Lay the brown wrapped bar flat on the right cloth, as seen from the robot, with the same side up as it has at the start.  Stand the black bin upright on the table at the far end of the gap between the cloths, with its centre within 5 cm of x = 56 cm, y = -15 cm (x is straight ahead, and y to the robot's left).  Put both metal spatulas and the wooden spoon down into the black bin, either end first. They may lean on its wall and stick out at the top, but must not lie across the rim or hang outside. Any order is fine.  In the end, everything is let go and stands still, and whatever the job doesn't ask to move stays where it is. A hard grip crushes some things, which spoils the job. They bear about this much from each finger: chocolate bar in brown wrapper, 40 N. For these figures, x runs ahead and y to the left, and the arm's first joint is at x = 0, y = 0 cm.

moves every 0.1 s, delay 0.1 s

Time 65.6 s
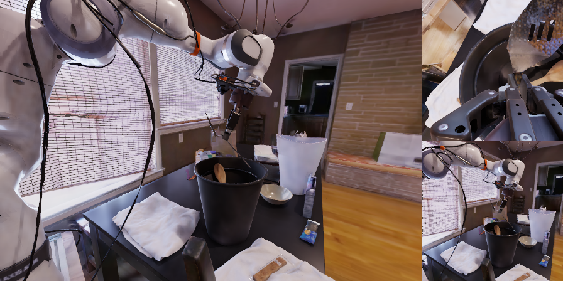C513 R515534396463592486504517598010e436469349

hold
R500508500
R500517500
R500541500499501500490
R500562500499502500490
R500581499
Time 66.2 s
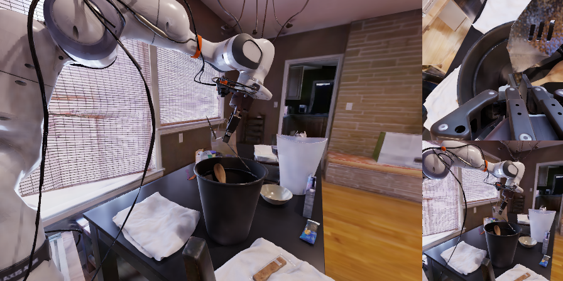C513 R515541397462591486504517598010e438470350

R498590498499503501490
R496589497499503500490
R495584497
R495576498
R495569498
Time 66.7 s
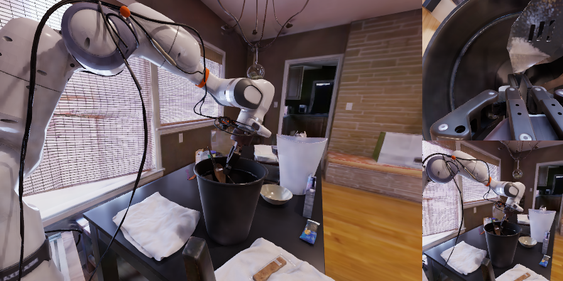C513 R516573397460590485506519598010e443475352

R495561499
R495556498
R496549498
R496544498
R496534498
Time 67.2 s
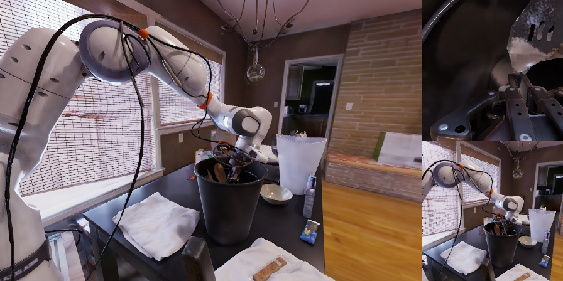C513 R515594397460590485506519598010e447480354

R496526498
R497515498500501498525
R497507498500500498525
R497503498500500498525
R497502498500500498516
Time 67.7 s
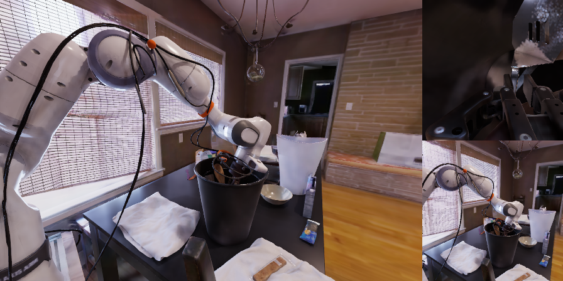C513 R515600397459590485507519598029e449482355

R497502499500500498507
R497502499
R497502498
R497502498
R497502498
R497502499
R497502498
R497502498
R497496498
R497489498
R497469498
R496450498
R495428498
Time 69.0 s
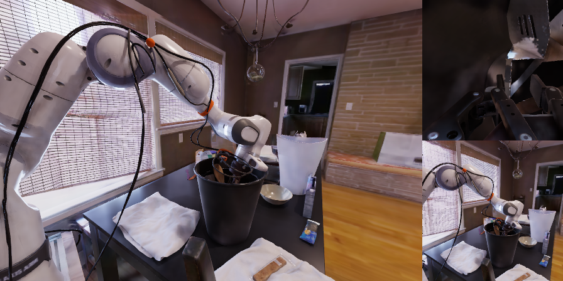C513 R516595397460591486507518598036e447480354

R494413497
R494407497500501499519
R493406498500501499519
R493412498499501500534
R494418499499501500525
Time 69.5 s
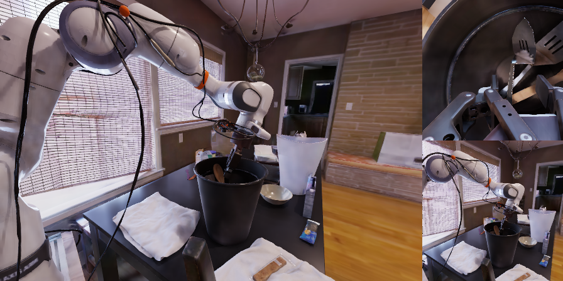C513 R516563396462591486506518598057e440473351

R495433500499502501527
R496445501499502501518
R497462502499502501513
R497474503
R497486503
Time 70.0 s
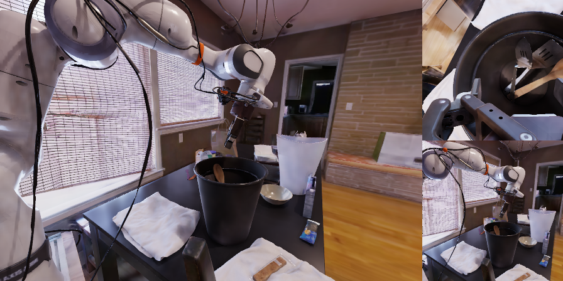C513 R515542396462591485505518598089e437470350

R497494503
R497498503
R497500503
R498500503
hold
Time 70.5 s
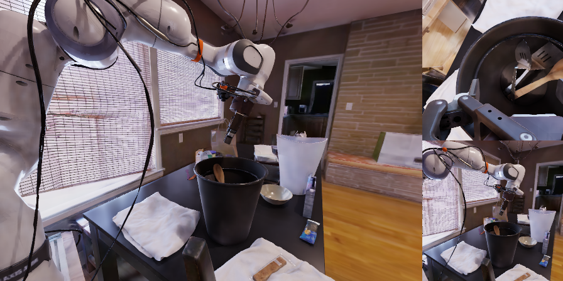C513 R514540396461591485506519598088e437470350

hold
R502500498
R502500498
R502500499
hold
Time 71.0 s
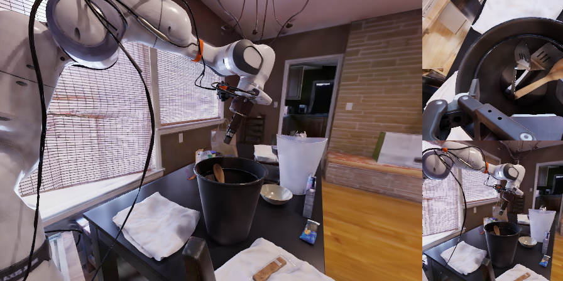C513 R515540396461591485507519598088e438470350

hold
hold
hold
hold
hold
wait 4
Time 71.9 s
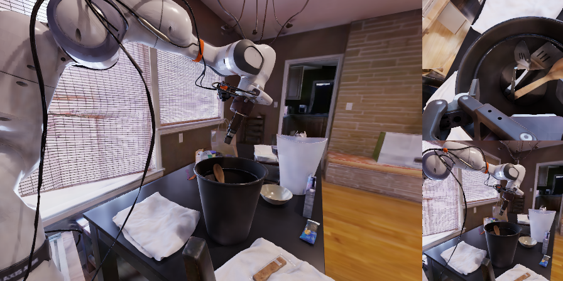C513 R515540396461591486507519598088e438470350

hold
hold
hold
hold
hold
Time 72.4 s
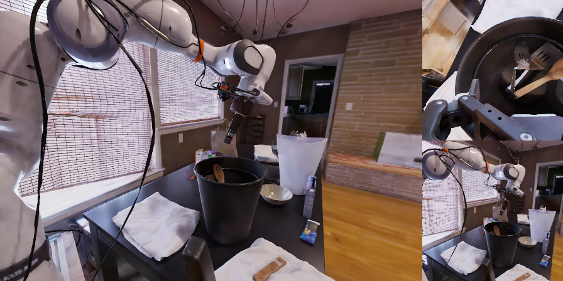C513 R515540396461591486507519598088e438470350

done
